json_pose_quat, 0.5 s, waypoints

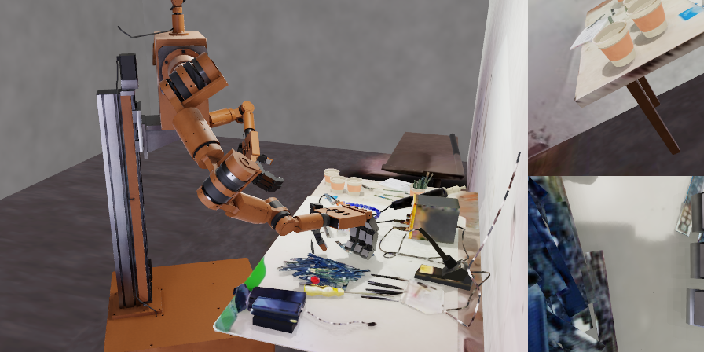R 483 -391 25, -25 -1 -97, -87 45 22, 64, tips -132 -48 136, -165 -118 124, -144 -148 121, -119 -175 117. L 448 384 61, 93 28 -25, 28 -96 -3, 121, tips -131 38 143, -217 178 106, -191 208 105, -162 233 93. Base. Camera -79 -1886 858, 20 92 -34, 98 -21 0
{"right": {"position": [0.483, -0.391, 0.025], "rotation": [0.110, 0.522, -0.844, -0.061], "gripper": 0.064, "thumb": [-0.132, -0.048, 0.136], "index": [-0.165, -0.118, 0.124], "middle": [-0.144, -0.148, 0.121], "ring": [-0.119, -0.175, 0.117]}, "left": {"position": [0.448, 0.384, 0.061], "rotation": [0.097, -0.783, -0.104, -0.605], "gripper": 0.121, "thumb": [-0.131, 0.038, 0.143], "index": [-0.217, 0.178, 0.106], "middle": [-0.191, 0.208, 0.105], "ring": [-0.162, 0.233, 0.093]}, "base": [0.000, 0.000, 0.000]}

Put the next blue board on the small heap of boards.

{"right": {"position": [0.489, -0.400, 0.055], "rotation": [0.115, 0.540, -0.833, -0.045], "thumb": [-0.133, -0.048, 0.136], "index": [-0.165, -0.119, 0.129], "middle": [-0.144, -0.149, 0.126]}, "left": {"position": [0.449, 0.384, 0.061], "rotation": [0.095, -0.783, -0.104, -0.606], "index": [-0.216, 0.178, 0.107], "middle": [-0.190, 0.208, 0.105], "ring": [-0.161, 0.233, 0.093]}, "base": [0.000, 0.000, 0.002]}
